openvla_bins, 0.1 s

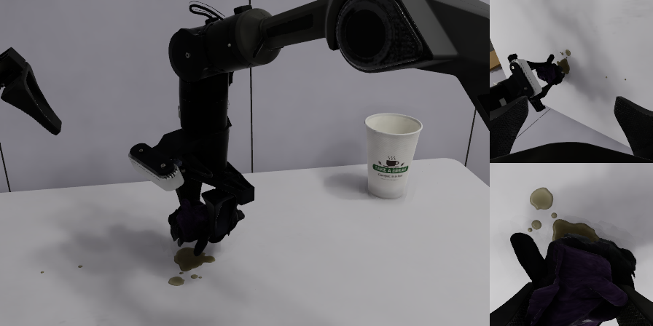R -53 70 789, -4 88 47, -65 -38 66, 55. L -242 -13 641, 57 60 56, -80 56 22, 100. Camera 457, 0 -91 -43

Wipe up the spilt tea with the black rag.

126 131 129 128 127 127 125 128 128 128 128 128 128 255
